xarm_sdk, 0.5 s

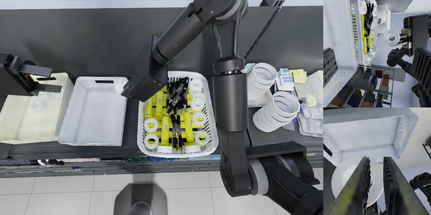R 482 -96 206, -10 62 -78, -99 4 16, 12. L 519 118 204, 1 -97 -25, 0 -25 97, 72. Camera 256 -177 554, 45 -3 -89, -3 -100 2
right.set_servo_cartesian([482.0, -96.0, 205.9, 168.4, 37.5, -99.5])
right.set_gripper_position(132)
left.set_servo_cartesian([519.1, 118.5, 203.7, 104.2, -0.4, 0.3])
left.set_gripper_position(767)

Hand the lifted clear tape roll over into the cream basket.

right.set_servo_cartesian([491.5, -25.2, 206.3, 163.9, 49.0, -102.7])
right.set_gripper_position(0)
left.set_servo_cartesian([510.4, 43.6, 201.5, 90.7, 0.7, 0.0])
left.set_gripper_position(757)
